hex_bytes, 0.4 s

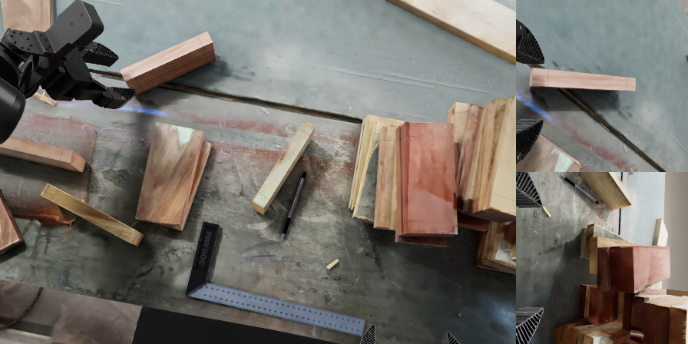R 230 915 -37, 7 58 81, 100 0 -9, 105. L -242 943 381, 46 85 25, 47 0 -88, 63. Camera 1064, 0 98 22, 100 0 0

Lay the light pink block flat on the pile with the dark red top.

8037FC8018058007FB0008177978507BD7BE86868D
